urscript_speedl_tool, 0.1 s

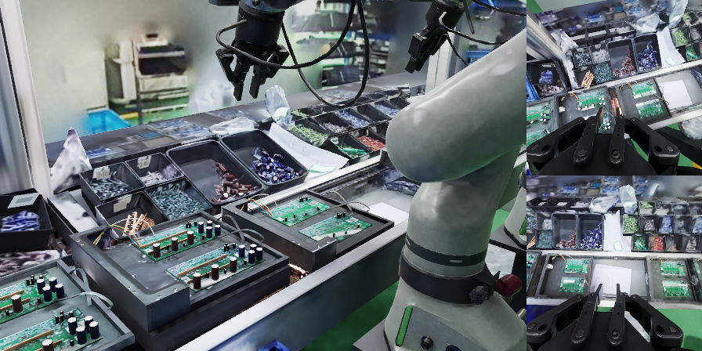R 379 166 1180, -29 90 31, 72 -1 70, 31. L -32 168 867, -19 91 38, 88 -1 47, 29. Camera 521, 0 36 93, 100 0 0

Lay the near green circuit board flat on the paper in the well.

speedl(in_tool([-0.044, -0.103, 0.075, 0.06, -0.14, 0.00]), a=5) # right
rq_move(192) # right
speedl(in_tool([0.049, 0.015, 0.122, -0.19, -0.16, 0.35]), a=5) # left
rq_move(198) # left
